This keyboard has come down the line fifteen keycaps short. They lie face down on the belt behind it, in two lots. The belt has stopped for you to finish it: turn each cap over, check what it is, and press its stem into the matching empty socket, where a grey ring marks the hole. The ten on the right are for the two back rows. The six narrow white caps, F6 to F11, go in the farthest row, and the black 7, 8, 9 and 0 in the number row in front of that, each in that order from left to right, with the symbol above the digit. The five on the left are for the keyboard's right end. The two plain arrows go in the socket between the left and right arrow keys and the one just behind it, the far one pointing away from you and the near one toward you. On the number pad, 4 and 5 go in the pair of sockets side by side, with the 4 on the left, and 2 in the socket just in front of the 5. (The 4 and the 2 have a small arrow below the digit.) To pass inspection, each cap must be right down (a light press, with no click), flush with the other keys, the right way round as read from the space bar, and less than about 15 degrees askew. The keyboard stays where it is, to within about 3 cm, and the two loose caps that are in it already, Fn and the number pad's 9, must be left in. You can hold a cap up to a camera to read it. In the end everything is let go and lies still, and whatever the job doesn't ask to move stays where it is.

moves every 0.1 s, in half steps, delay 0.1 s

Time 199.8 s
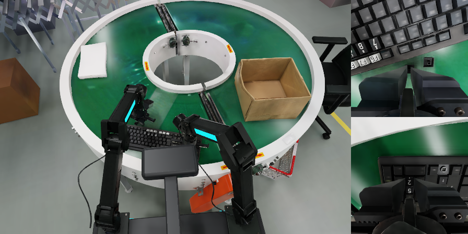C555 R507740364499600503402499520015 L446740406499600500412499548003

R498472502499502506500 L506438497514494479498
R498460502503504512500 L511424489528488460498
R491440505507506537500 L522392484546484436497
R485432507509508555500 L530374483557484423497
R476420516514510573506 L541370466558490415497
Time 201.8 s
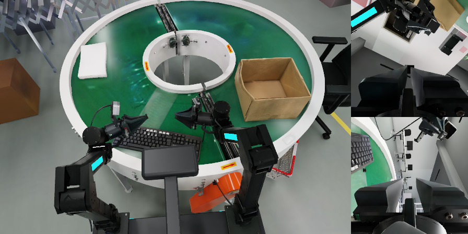C555 R491689382401501515500400502024 L465670367592487538474552581004

R497494494 L500494498
R497492494 L500494498
R498492496 L500494498
R498494498 L500494498
R500496498 L500496500
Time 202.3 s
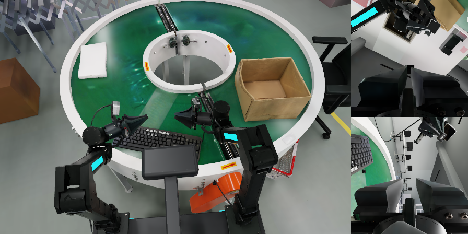C555 R491689381401501514500400502024 L465669367592487537474552582004

hold
hold
hold
hold
R494502501500496502500 L507514509507502507497
R488504501500490504500 L517526518515506513497
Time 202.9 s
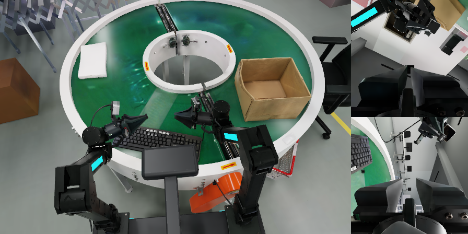C555 R491688381401500513500400501024 L465669367592487537474550582004

R480504500499484508500 L529546533524514524498
R476502498499482510500 L536558541533520533497
R474498498501480512500 L539562540535522533498
R474496496501480512500 L539560536536524529498
R480494496499484508500 L535556531534524525497
